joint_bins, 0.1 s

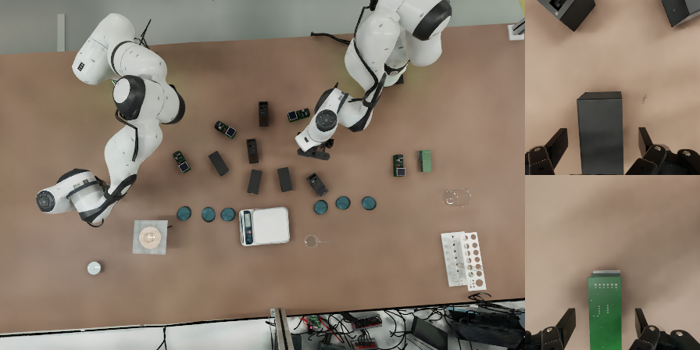R joints 53 61 -74 -128 69 113 147, 461 -682 39, -10 6 -99, 49 87 0, 69. L joints -79 17 26 -146 -18 160 -20, 307 192 32, 1 1 -100, -27 -96 -1, 77. Camera 584 -39 1525, -11 1 -99, 7 100 0

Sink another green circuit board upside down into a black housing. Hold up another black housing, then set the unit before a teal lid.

128 128 128 128 128 128 128 199 128 128 128 128 128 128 128 226
